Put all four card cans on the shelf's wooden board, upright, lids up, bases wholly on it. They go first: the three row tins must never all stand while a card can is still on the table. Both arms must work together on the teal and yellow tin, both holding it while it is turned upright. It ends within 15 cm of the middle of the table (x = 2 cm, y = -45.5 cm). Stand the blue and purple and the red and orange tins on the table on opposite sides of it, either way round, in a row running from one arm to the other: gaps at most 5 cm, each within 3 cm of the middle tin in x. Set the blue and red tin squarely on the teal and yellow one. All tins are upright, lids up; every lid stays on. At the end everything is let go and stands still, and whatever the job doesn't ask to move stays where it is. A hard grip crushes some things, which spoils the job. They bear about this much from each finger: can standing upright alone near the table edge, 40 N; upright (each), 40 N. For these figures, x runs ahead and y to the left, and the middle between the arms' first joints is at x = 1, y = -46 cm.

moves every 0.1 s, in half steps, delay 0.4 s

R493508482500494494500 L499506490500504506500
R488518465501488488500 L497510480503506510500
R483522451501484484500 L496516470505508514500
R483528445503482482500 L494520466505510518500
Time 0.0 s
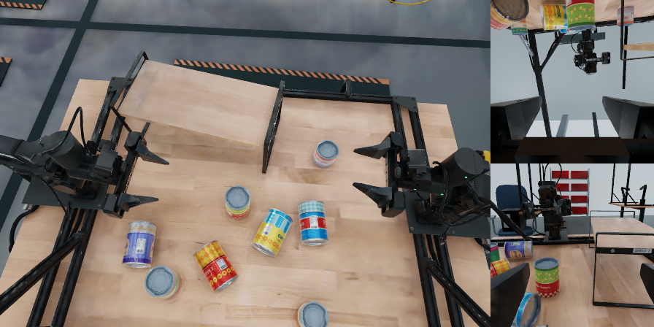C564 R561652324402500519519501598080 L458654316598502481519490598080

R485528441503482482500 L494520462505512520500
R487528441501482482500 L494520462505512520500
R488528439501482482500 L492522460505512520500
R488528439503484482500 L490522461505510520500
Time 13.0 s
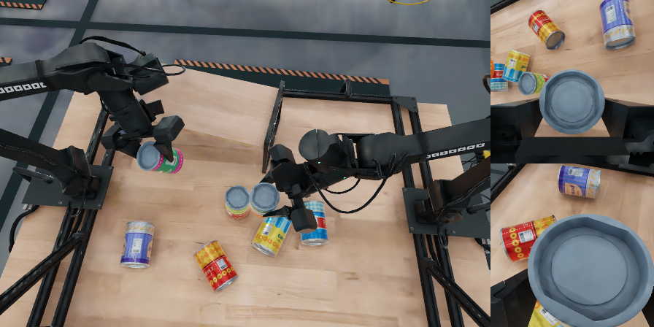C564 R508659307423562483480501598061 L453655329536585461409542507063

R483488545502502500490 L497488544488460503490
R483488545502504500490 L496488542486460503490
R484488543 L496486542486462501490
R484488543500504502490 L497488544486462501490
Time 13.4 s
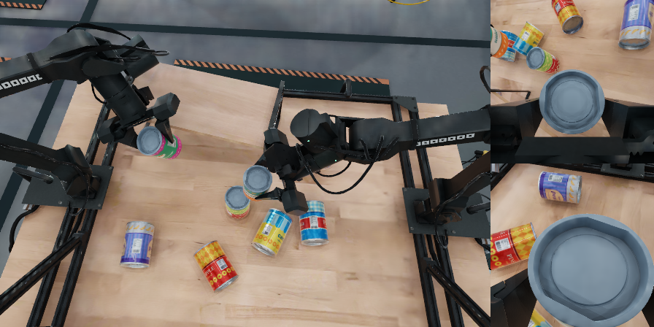C564 R504656317422561485482501598061 L453652339546582466411540476063

R485488547 L495490544486462501490
R485490547500504500490 L495490546486462501490
R485488545 L495488544488462501490
R487492547500504500490 L493488547488460501490
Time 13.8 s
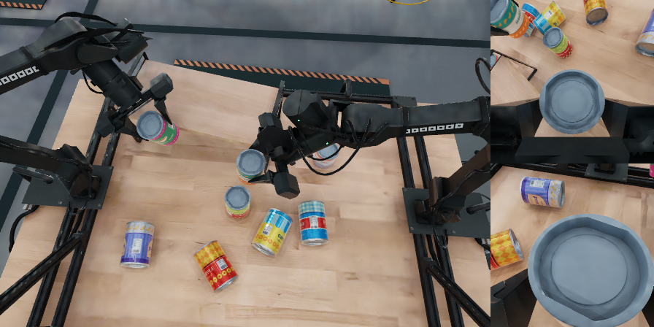C564 R502654325422561488485500599061 L453650346552580472420536453063

R487492545 L493492547486460501490
R489494547500504500490 L493492547486462501490
R489494547500504500490 L493494547486462501490
R491492549500504502490 L493496547486462501490
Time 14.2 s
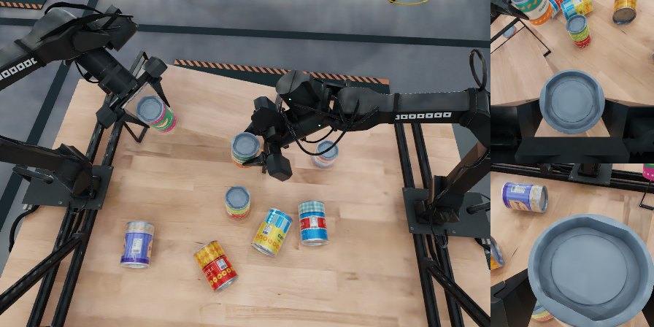C564 R498653335421561490487501599061 L452647355558579480435530430063

R491494547500504502490 L491496547488462499490
R491498547 L491498547488462499490
R491500549500504500490 L491500547486462499490
R491502549 L491502545486462499490
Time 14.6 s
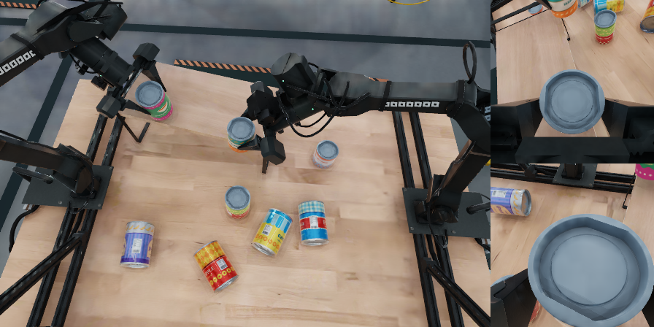C564 R496651344421561492490501600061 L450646364562578489457522413063

R491508549500506500490 L488502543486460499490
R490516541 L490508539486460501490
R492520533500504498490 L492512535486464501490
R495516518 L493510522490478501490
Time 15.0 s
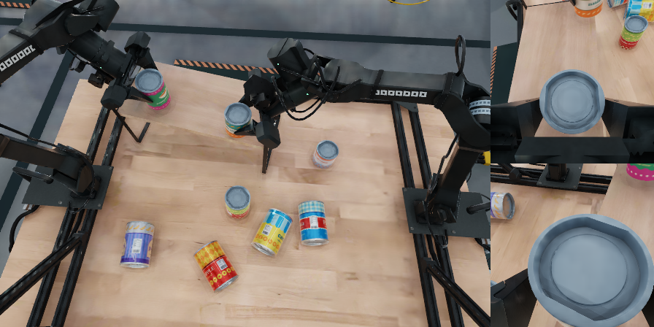C564 R494652356420560495494501600061 L448646374564577500484512402063

R496514508 L495514514494484498490
R498516504 L497518512494486500490
R498518502 L499518510494486500490
R500512502 L496512508496490500490
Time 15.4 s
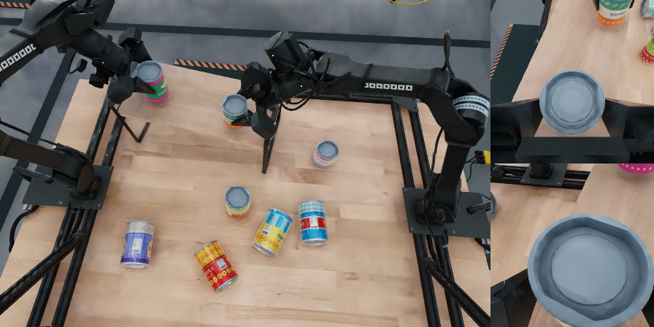C564 R493655361421561496496501600061 L447648380563577507505505400063

R500506500 L498512504498494500490
R500508498 L498510502
R498506500 L500512500
R500508498 L500510500
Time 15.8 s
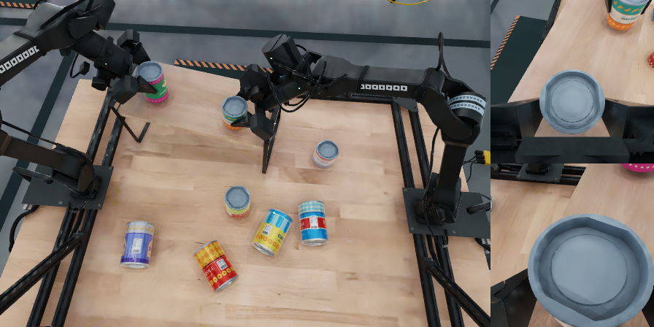C564 R493658362421561497496501600061 L447651381562578509513502401063

R500506500 L500510500
R500508500 L498510502
L498508500
L498506500
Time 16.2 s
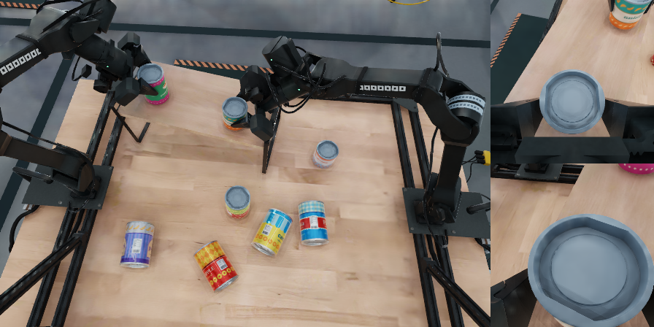C564 R493659362421561497496501600061 L447653381562578510513502401063

L498506500
L498506498
L498506500
L498506500
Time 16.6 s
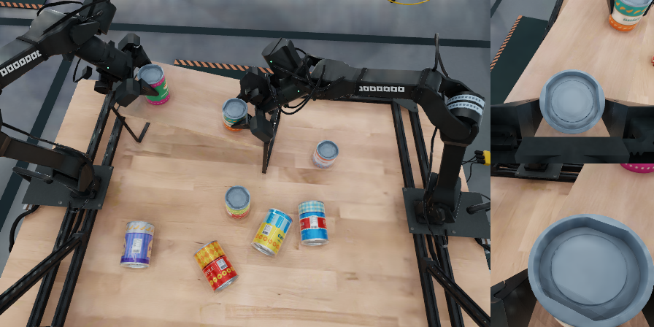C564 R493660362421561496496501600061 L447653381563577510513502401063

L498506500
L498504500
L500504500
L500506498
L498504500
L500504500
R500502500 L498506500
R500506498 L498504498
R500506498500500500520 L498504498498500500517
R500500500500500500520 L498506500498500500517
R500500502500500500514 L500504500498500500513
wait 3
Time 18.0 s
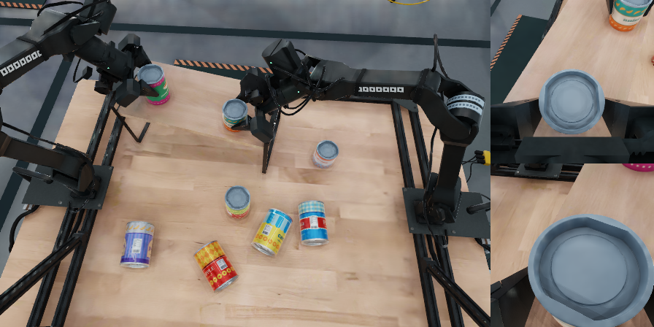C564 R493661362421561496496501600077 L447654381562578509513501401077

hold
R514484501 L486484497
R528470500 L470472494
R538444500 L463442492
R540422500 L463422490500500502500
R546444499500502498500 L484432473508510508500
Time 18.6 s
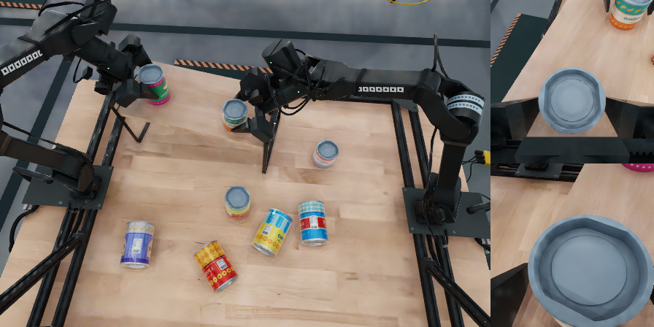C564 R494660362421561496496501600079 L446653382563577510514501401079

R550478497 L505456454517520515500
R552504495498504496500 L525480448521528519500
R552506493498506496500 L529492452521528519500
R552508493500506498500 L533504454519530519500
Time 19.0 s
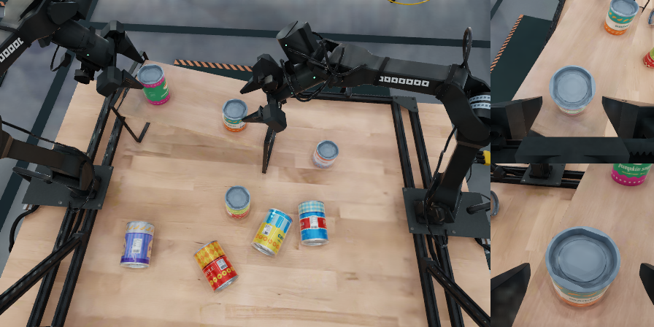C564 R503647362421561497497501600079 L440639378560579509509505401079

R552514493500506498500 L533508454519530521500
R552518495500506496500 L537514454519530521500
R550518493500506496500 L537516454521528519500
R550520493 L539520454519528519500
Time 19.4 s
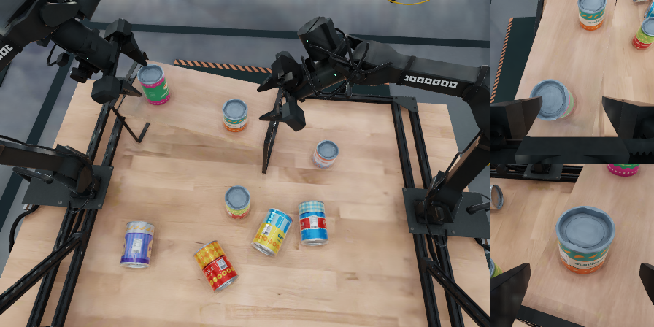C564 R514648361422562499500501600079 L446638368551585509486519403079

R550522493500504498500 L539520454519530519500
R548524493500506498500 L541522454519530519500
R546524491500506498500 L539524454521528517500
R546526493500506496500 L541524452521530517500
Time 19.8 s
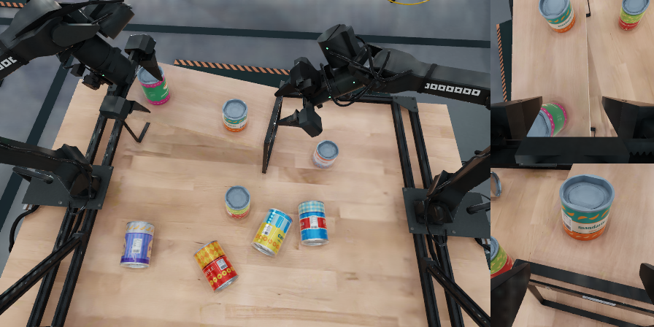C564 R522650360423564502504501600079 L453641359542590511466528410079

R548526493498504496500 L541524452521530519500
R546526493500504498500 L541526450521530519500
R546528491500504498500 L541526452521528517500
R546530491500506498500 L539528450521528517500
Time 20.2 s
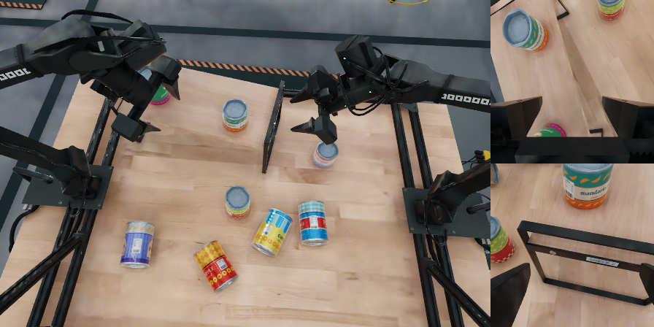C564 R533656358424565505508501600079 L462647348533593517441534427079

R544530491500506498500 L539526452523528517500
R544530491500504498500 L539526450523528519500
R544528493500504498500 L539528448521528519500
R544530491498506496500 L537528448521528517500
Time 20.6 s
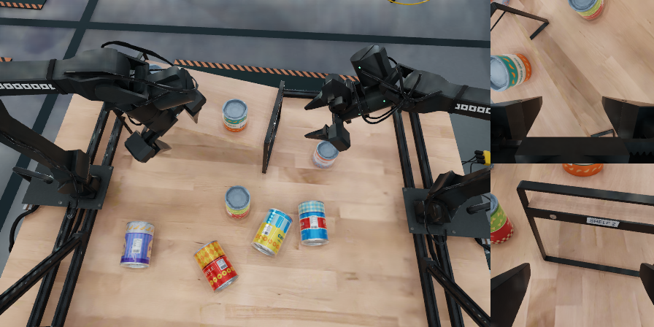C564 R541660357425566507511501599079 L469652339526594523425535444079

R544532491498506496500 L537528448523530517500
R544532491500506498500 L537528450523530517500
R543534489 L537530448523530517500
R542532492500504498500 L537530450523530517500
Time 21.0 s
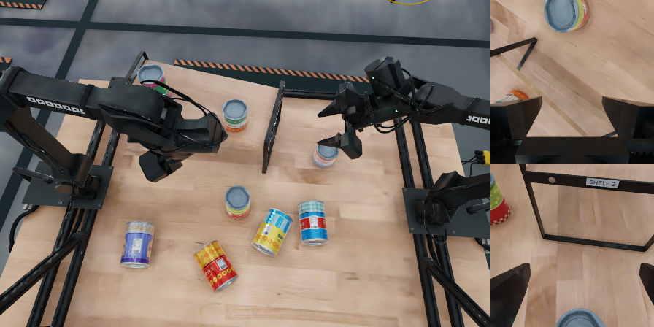C564 R550666355427567510515501599079 L476657329520592533412532465079

R542532492500506496500 L537530452523530517500
R540534492500508496500 L535530454523528517500
R538536492500506498500 L534530458523528515500
R524522495 L521518475515518509500
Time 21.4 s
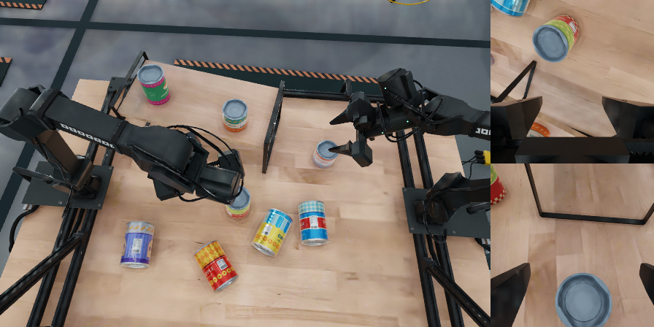C564 R559672354428568512518501598079 L483663318518588543404525490079

R518522497500504498500 L517518481513516509500
R518524495 L519520483515516509500
R518526497500504498500 L519522481515516511500
R512518497 L513512489508510506500
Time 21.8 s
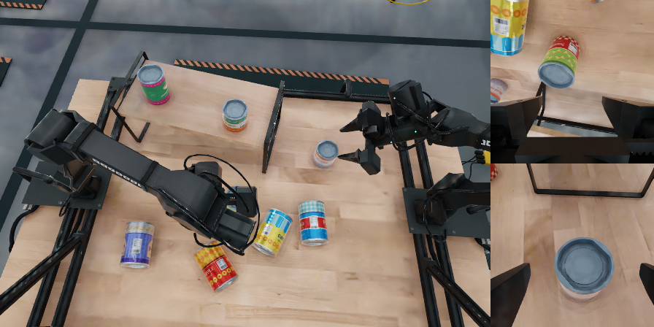C564 R566678352430569516522501598079 L489669310518583552402515512079

R504514500 L508512496506508506500
R502514502498502500500 L508516500506508506500
R500514500 L508516500506508504500
R500512500 L508512500506506502500
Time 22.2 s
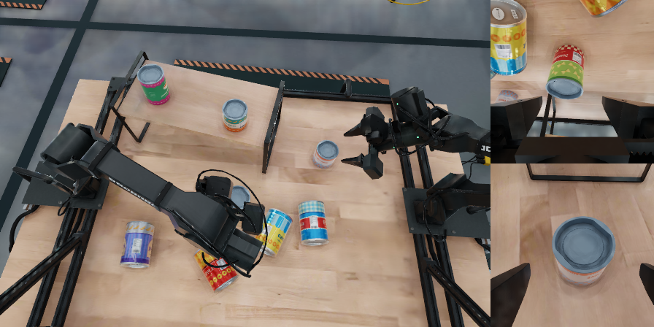C564 R569682351431570517524500597079 L492673307519580557403508521079

R500510498500502498500 L506508500506504504500
R500508498 L504510500504504504500
R500510500 L506508500504504502500
R500510502 L506508500504504502500
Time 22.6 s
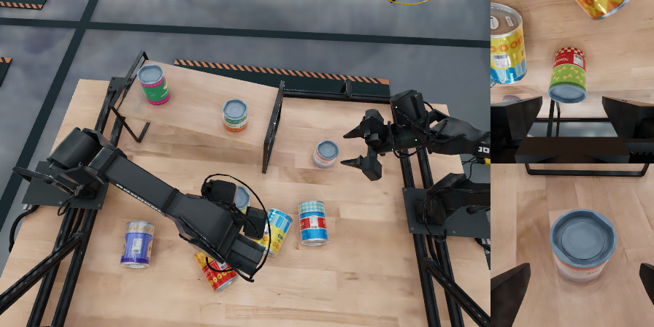C564 R569684352431570517525501597079 L494675308520578559404505526079

R500508500 L504506500
hold
hold
hold
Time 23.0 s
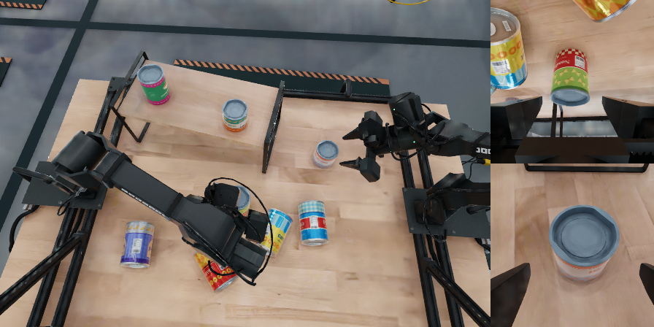C564 R569686352432571518526501597079 L495677307520577561404502529079

hold
R490510503 L502514508
R478520505 L507526518500502502500
R467530510 L509540525
R461536512 L512544531
R464534508 L510542531
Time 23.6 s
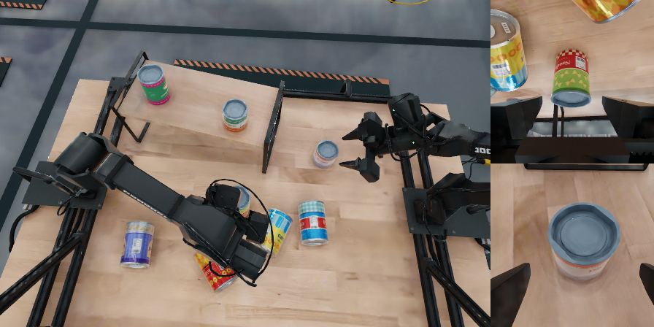C564 R568687352432571517525501597079 L495678308520577561404501529079

R470528508 L509534525
R480520505500502500489 L507524518502500500491
R484512505500502502489 L505518514502500500491
R492506504500502502482 L500508506500500500483
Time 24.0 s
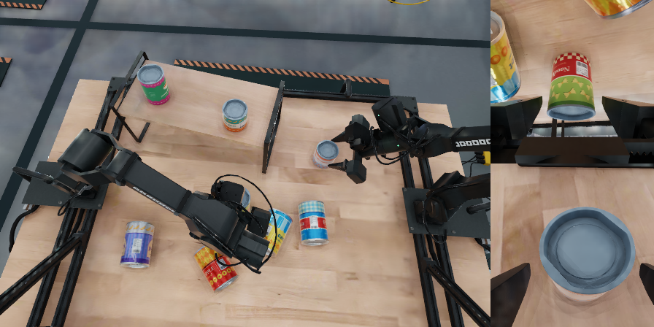C564 R561693354432571518525500597079 L497686314520577560405501530079

R496502502500500500488 L500504502500500500488
R500500500500500500493 L498502500500500502493
hold
hold
